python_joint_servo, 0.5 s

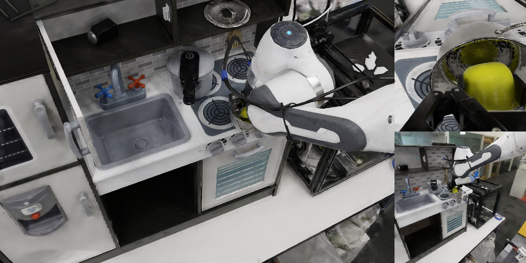R joints 11 6 -3 -114 -5 137 17, 646 82 564, 31 -2 -95, 13 99 2, 59. Camera 58 501 1399, 55 -25 -80, -41 -91 0
arm.servo_j([0.195, 0.096, -0.054, -1.991, -0.090, 2.387, 0.303])
arm.gripper.move(0.059)

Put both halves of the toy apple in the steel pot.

arm.servo_j([0.196, 0.072, -0.062, -2.028, -0.068, 2.404, 0.286])
arm.gripper.move(0.019)
